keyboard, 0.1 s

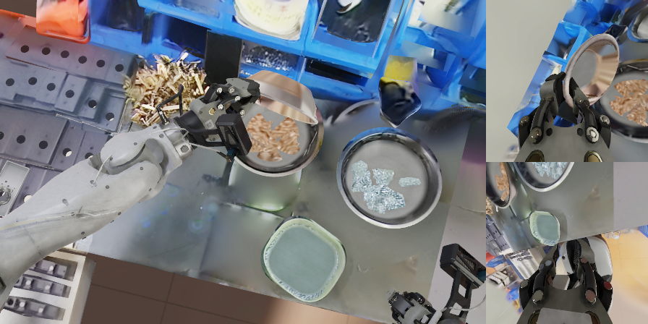R 255 866 41, -14 88 44, 77 38 -51, 29. L 19 811 391, 82 2 58, 33 81 -49, 6. Camera 1021, 0 95 30, 100 0 0

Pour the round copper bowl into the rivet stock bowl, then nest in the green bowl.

L> x6
